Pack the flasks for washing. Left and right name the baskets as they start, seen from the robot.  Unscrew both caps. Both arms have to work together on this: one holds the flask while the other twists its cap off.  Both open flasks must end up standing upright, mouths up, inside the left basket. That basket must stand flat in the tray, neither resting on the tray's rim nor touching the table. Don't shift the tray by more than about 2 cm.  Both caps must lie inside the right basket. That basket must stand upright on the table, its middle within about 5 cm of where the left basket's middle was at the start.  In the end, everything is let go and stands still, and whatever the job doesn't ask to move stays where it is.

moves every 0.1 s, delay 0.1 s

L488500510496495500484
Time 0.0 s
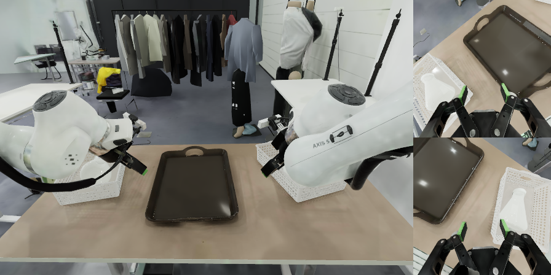C528 R551608397482585550582484555082e594499271 L440607402521584550581513444082e389500279

L477500519491489500484
L479499520492491500487
L484499518493492500500
L481501516492490499500
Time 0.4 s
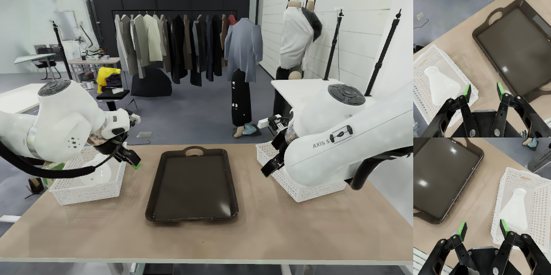C528 R551608397482585550582484555082e594499271 L432607408515589543588507454066e390500284

L473499523490488500500
L476498524490489500500
L478500522490489500500
L476500522490489500500
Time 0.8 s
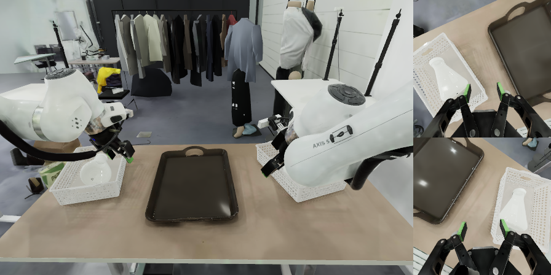C528 R551608397482585550582484555082e594499271 L421608417509594532595502470066e391501292

L475499522490489500500
L476499522490488499500
L476500523490488499500
L476501523490489500500
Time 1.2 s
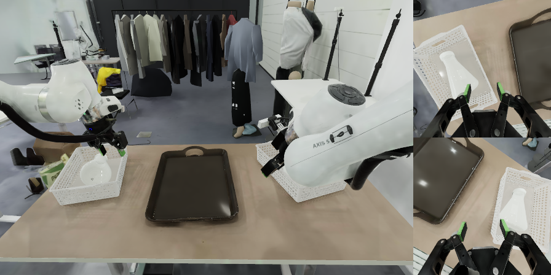C528 R551608397482585550582484555082e594499271 L412608424505598521599498485066e392503301

L477501523490489500500
L477501522490489499500
L476502522490489499500
L476503522490489500500
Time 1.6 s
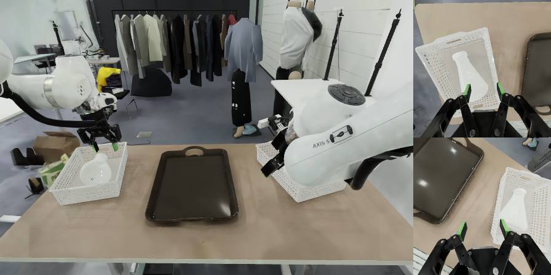C528 R551608397482585550582484555082e594499271 L400609434504600506600496504066e393509317

L477504523490488500500
L480504521491489499500
L486502514494494499500
L490502510495495500500
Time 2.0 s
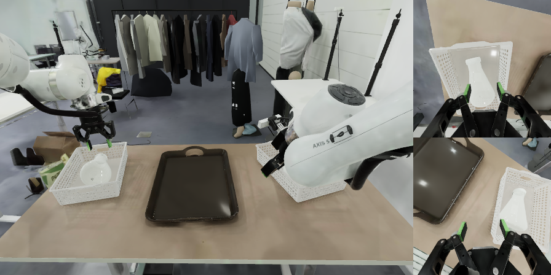C528 R551608397482585550582484555082e594499271 L391612442504600494598497519066e392517330

L491501509495495500500
L489502511495495500500
L491503510496495499500
L494500507497496500500
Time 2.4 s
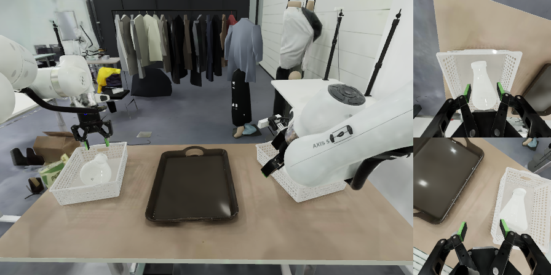C528 R551608397482585550582484555082e594499271 L387613445504599488597499526066e392522336

L495500506498497500500
L495501506498498500500
L496501504498498499500
L495500504498498499500
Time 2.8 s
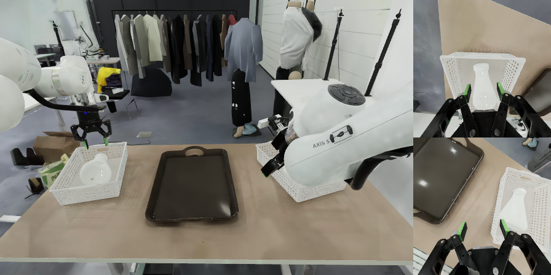C528 R551608397482585550582484555082e594499271 L386613447505599485596500529066e391526340

L495500505498497500500
L498500504
L500500502
hold
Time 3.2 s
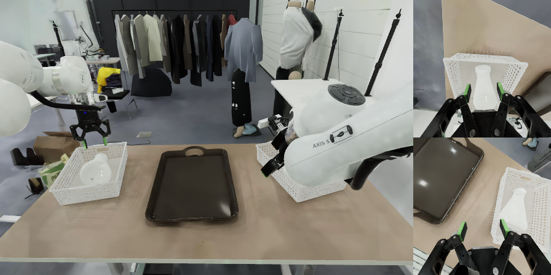C528 R551608397482585550582484555082e594499271 L384614449505598483595500532066e390529342

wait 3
L501514497
L502529494
L503529496
L503526497
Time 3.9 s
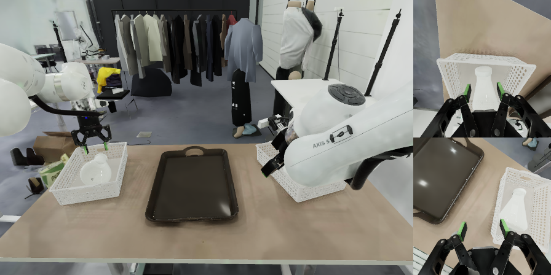C528 R551608397482585550582484555082e594499271 L385623447505598483595500532066e391529342

L502526497
L501525496
L501515499501500499460
L501502501501501499460
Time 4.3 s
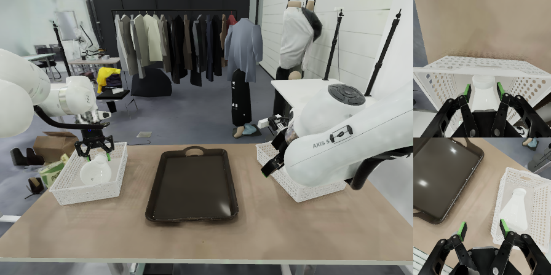C528 R551608397482585550582484555082e594499271 L385631445506598483595500532064e391529343

L500501500501501500460
L501503500500500500460
L501501501500500500460
L501501501500500500460
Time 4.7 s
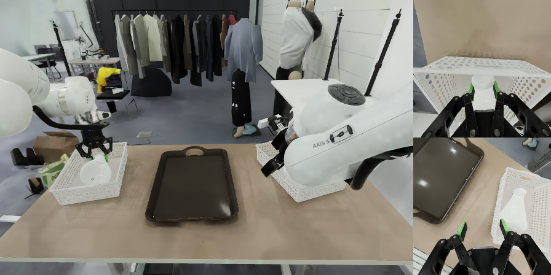C528 R551608397482585550582484555082e594499271 L385631445506598484595499532047e391529342

R500499500500501500484 L501490501500500500460
R499498500500501500484 L501479501
R496493500499504501487 L505467498502502498490
R493488499498507502500 L508464495504504497490
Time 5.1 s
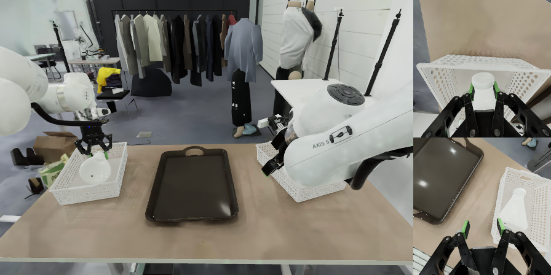C528 R551608397483585550583486553065e593499270 L386624446507599485595498531047e391526340

R492485499498508501500 L511467493505504497490
R489479499497513502500 L523467488509507495490
R486474500496518503500 L535466483512510492490
R482468499496519503500 L543466477514511490490
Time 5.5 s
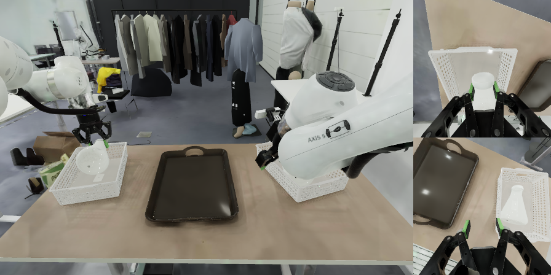C528 R546600397488586549592492537065e590500265 L395609441514599496597487520047e391516328

R483469499496519503500 L542468477514511490490
R484471499496519504500 L539473480514511490490
R483471500496519504500 L537476481514511491490
R482471499496519504500 L531480484514510491490
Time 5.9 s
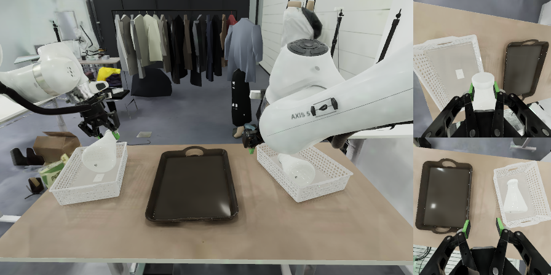C528 R539587396496588547599500510065e586501262 L412596433528595512596472499047e391506310

R482471499495519503500 L529483486514510490490
R480473499495519503500 L528488487514511490490
R477476501496519504500 L528488487514511490490
R476482500496519504500 L529490486514511490490
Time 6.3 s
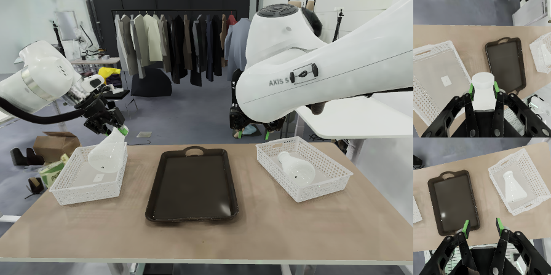C528 R531577395502591542599505485065e584501263 L422590428542588523590462481047e391502298

R478485500496519503500 L529491486515511490490
R479488500495519503500 L530494486515511491490
R481490501496519504500 L531495486514511491490
R482494500496519504500 L530497486514511490490
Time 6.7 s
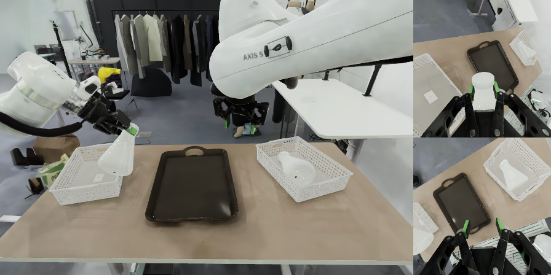C528 R521571395507594534589510455065e581501272 L436587421560574532578456455047e390500290

R481495499496518504500 L529498486514511490490
R480496499495518504500 L529499485514510490490
R481496501496519504500 L531498486514510490490
R480497501496519503500 L530498486514511490490
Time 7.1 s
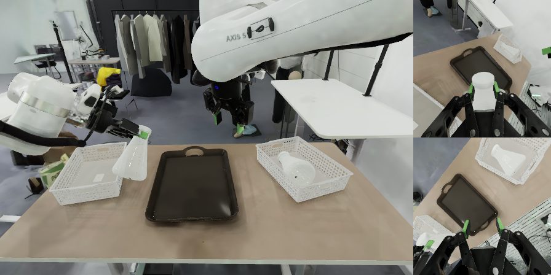C528 R514570394509596526572512431065e581501282 L449586414574557534563457435047e389500287

R479498499496519503500 L529499486514511490490
R480498499495519504500 L529498486514511490490
R481499500496519504500 L530499486514511490490
R480499499496518504500 L530499486514511490490
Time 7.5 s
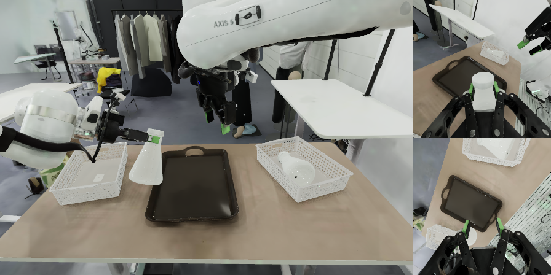C528 R506569394509598517549510413065e581503294 L461585408587539530545464418047e390500288

R479499498496518504500 L529499487514510490490
R480498499496519504500 L529499486514511490490
R480499500496519504500 L530499486514511491490
R480499499496518504500 L529499487514511491490
